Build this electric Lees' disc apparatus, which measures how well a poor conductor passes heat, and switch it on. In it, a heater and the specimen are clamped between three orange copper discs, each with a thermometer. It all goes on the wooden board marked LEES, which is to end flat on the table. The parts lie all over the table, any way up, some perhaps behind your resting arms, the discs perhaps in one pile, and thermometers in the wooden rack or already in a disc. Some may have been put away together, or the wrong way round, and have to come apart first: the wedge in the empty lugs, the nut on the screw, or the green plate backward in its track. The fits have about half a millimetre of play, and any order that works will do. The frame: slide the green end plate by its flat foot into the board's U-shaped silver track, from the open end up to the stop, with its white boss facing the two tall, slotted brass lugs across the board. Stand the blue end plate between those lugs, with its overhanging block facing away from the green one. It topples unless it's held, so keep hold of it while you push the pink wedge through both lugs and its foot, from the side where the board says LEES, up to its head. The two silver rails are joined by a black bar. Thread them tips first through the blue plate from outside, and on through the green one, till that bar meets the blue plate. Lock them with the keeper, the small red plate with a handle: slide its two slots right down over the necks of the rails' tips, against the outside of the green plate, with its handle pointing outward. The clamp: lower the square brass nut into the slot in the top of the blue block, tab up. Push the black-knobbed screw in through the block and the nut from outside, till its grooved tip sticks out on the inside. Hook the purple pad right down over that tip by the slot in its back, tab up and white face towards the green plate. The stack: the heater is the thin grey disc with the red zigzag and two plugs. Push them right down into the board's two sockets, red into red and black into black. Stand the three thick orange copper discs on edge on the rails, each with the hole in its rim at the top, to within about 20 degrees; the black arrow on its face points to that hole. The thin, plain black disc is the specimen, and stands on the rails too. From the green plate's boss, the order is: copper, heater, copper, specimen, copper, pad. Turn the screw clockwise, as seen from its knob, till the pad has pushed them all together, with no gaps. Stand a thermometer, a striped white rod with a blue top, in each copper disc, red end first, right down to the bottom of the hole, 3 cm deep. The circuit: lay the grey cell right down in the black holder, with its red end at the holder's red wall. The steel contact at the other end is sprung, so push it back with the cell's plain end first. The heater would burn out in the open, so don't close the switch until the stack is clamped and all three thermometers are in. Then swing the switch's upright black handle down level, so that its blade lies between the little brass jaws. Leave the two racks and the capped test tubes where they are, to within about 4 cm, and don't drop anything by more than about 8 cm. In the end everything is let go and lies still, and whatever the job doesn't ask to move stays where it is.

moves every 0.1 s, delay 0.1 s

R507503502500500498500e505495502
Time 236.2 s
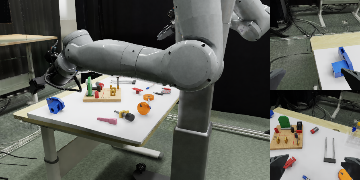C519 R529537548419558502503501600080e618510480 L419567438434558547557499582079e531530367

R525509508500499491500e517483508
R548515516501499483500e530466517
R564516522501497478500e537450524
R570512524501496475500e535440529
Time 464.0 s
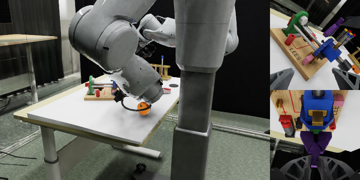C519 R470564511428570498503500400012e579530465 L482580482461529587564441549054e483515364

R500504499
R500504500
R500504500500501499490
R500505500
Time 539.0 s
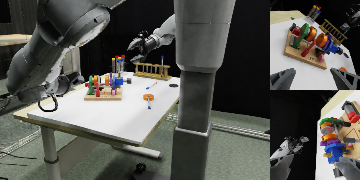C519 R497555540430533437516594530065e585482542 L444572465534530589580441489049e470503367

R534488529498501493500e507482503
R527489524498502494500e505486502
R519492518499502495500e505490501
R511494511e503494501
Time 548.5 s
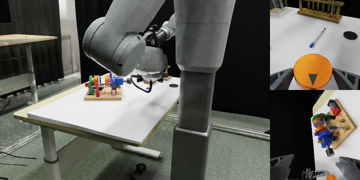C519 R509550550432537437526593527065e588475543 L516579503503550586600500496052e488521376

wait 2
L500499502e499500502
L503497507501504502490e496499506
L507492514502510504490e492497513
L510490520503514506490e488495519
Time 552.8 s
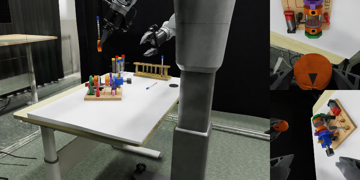C519 R509550550432537437526593527065e588475543 L458540511450587499502500400052e479457440

L500578499e512552510
L505568496e513545508
L504533497e508522503
L500508500
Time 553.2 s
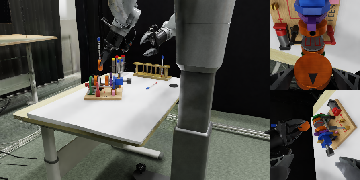C519 R509550550432537437526593527065e588475543 L458563511451587499502499400052e481468442

hold
hold
hold
hold
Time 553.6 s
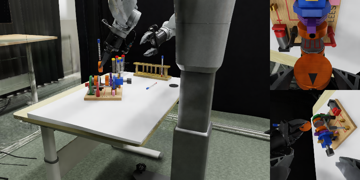C519 R509550550432537437526593527065e588475543 L458563511450587499502500400052e482470442

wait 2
L501503500
L501506500501499501490
L501506500
L502506501
L502506501
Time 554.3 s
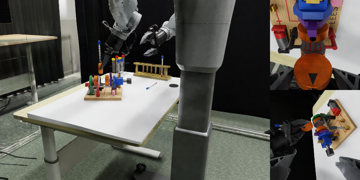C519 R509550550432537437526593527065e588475543 L458566511450586499503501400052e482472442

L502505500e499510497
L501505500e498512496
L502508499
L501506499
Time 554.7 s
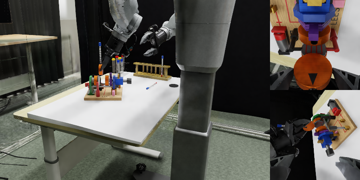C519 R509550550432537437526593527065e588475543 L458568511449586499502501400052e483475442

L500505500
L500507500
L500505500
L501505500
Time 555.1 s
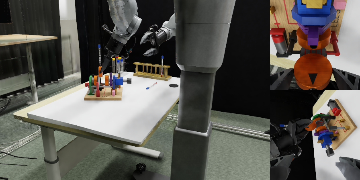C519 R509550550432537437526593527065e588475543 L458570511450586499503501400052e483477442

L500506501
L501507500e501511497
L500506500e501511497
L502509499
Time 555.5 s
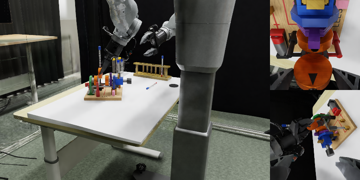C519 R509550550432537437526593527065e588475543 L458572511449586500502501400052e484479442

L500506499
L500506500
L501507501
L501506500
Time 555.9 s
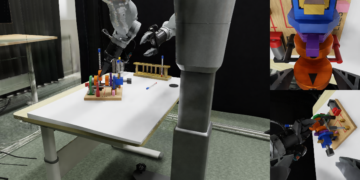C519 R509550550432537437526593527065e588475543 L457575511450586499503501400052e485482442

L501506500
L500507501
L501505500e502510497
L501505500e501510497
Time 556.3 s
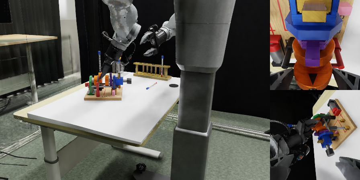C519 R509550550432537437526593527065e588475543 L458577511449586500502501400052e487484442

L502508499
L500505499
L501503501
L501504501
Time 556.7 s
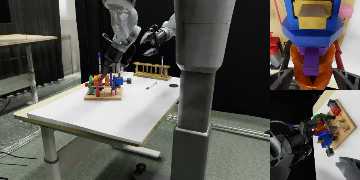C519 R509550550432537437526593527065e588475543 L457579511450586499503501400052e488486441

L501505501
L501504500
L501503500
L500503500
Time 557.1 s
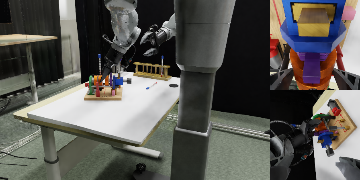C519 R509550550432537437526593527065e588475543 L457580511450586499503501400052e489488441

L500502501e501506497
L500500500
L500500500500500500490
hold
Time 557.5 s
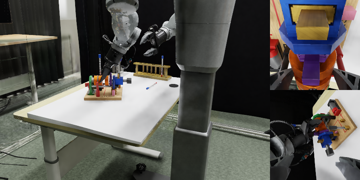C519 R509550550432537437526593527065e588475543 L457580511449586499503500400052e489489441

hold
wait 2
L500500500500500500515
L500500500500500500515
L502497500500500500513
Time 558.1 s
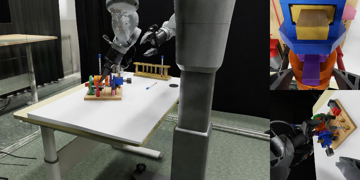C519 R509550550432537437526593527065e588475543 L457580511449586499502500400063e489488441

L505494500
L508489500
L509487500
L512484500
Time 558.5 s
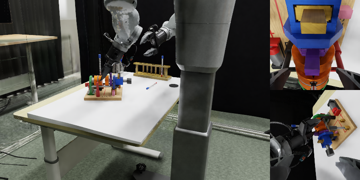C519 R509550550432537437526593527065e588475543 L459577511448585499502500400065e487486441

L513481500
L509469501
L504459501
L501471501
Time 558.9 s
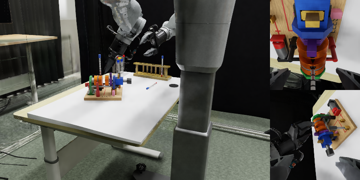C519 R509550550432537437526593527065e588475543 L462565511448586499502500400065e483481440

L501490501
L503500499
L502501498
L502501498
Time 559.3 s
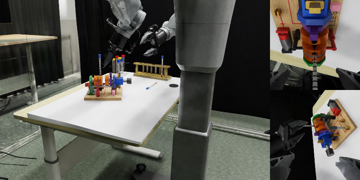C519 R509550550432537437526593527065e588475543 L462563511448586499502500400065e481478440

L502501499
L502501499
L502501499
L502501499
L502501499
L502501499
L502500499
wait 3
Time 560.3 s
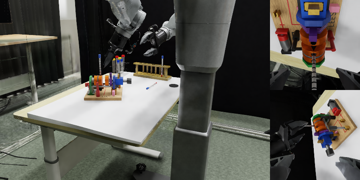C519 R509550550432537437526593527065e588475543 L462563511449586499502500400065e480477439

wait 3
L499487499
L498473498
L494460497502500498500
L493455495504500495500
L490462494507498491500e472466476
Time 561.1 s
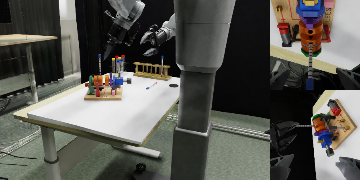C519 R509550550432537437526593527065e588475543 L461550509452588500503502400065e474470435

L491471493510498487500e472471471
L486481491510498487500
L487489489510497486500
L489498489510497485500
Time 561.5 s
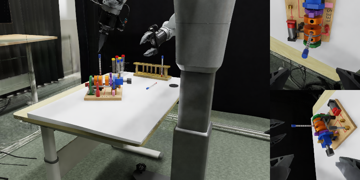C519 R509550550432537437526593527065e588475543 L457541505470595511509514401065e463463422

L489504488510497485500e481506462
L489510487510497485500e485509463
L487513486510497486500
L488518486510497485500
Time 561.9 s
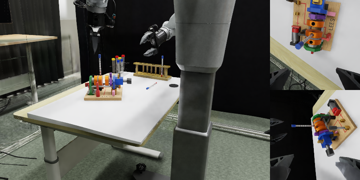C519 R509550550432537437526593527065e588475543 L452544500490596524517526405065e457467407

L489520486510497484500
L489521486509497484500
L487521487509496485500
L492514492506497491500
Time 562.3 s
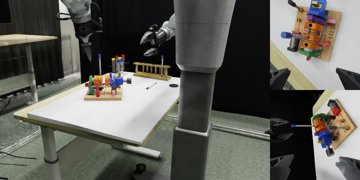C519 R509550550432537437526593527065e588475543 L448552495510592538527534410065e455475395

L492513493505497492500
L495511495507498490500
L491514491505497491500
L493512493505498492500
